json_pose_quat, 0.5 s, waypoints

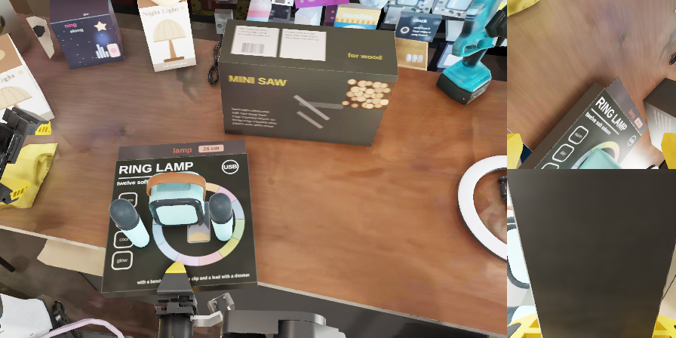R 154 141 35, 99 14 0, 0 0 -100, 25. L 282 408 174, 52 -26 -82, 74 -34 58, 93. Camera -105 -22 814, 53 6 -84, 11 -99 0
{"right": {"position": [0.154, 0.141, 0.035], "rotation": [0.534, -0.533, 0.465, -0.463], "gripper": 0.025}, "left": {"position": [0.282, 0.408, 0.174], "rotation": [0.259, 0.803, 0.513, 0.156], "gripper": 0.093}}

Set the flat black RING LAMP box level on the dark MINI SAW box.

{"right": {"position": [0.160, 0.145, 0.209], "rotation": [0.536, -0.536, 0.461, -0.462], "gripper": 0.000}, "left": {"rotation": [0.260, 0.803, 0.514, 0.156], "gripper": 0.094}}
